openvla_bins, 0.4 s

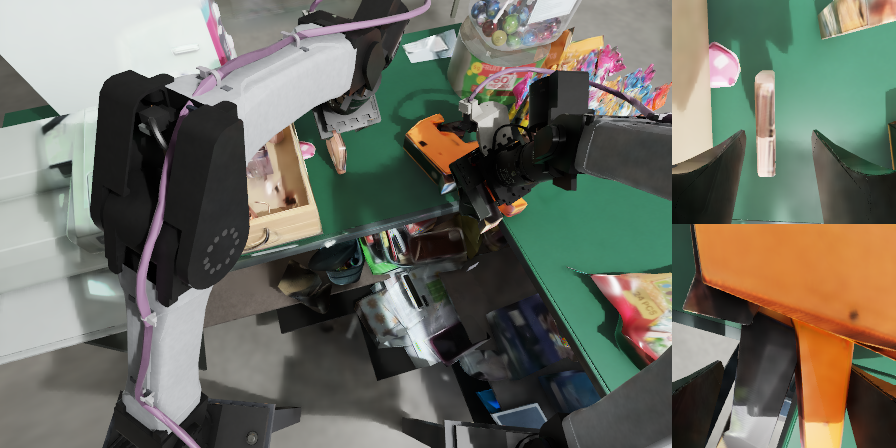R 259 -50 630, -23 3 97, 84 -49 22, 87. L 9 -169 623, -15 -12 98, 95 -30 11, 50. Camera 571, -3 -45 -89

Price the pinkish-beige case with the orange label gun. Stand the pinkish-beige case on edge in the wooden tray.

128 128 128 128 128 128 255 128 129 135 128 128 127 146
